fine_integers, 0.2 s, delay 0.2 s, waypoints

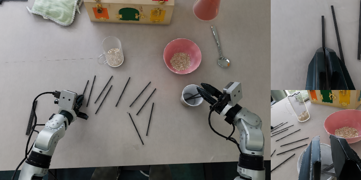R 345 -190 133, 65 72 -24, 66 -69 -29, 12. L 327 211 10, 74 -26 -62, -27 -96 7, 3. Camera 158 2 860, 23 2 -97, 4 -100 -1
34549,-19022,13316,-19820,-5409,-13627,1240,32724,21098,1025,26561,-3276,12604,267

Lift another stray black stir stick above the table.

34320,-18562,13723,-19708,-5211,-13059,1266,32121,20822,942,26817,-3226,12131,0
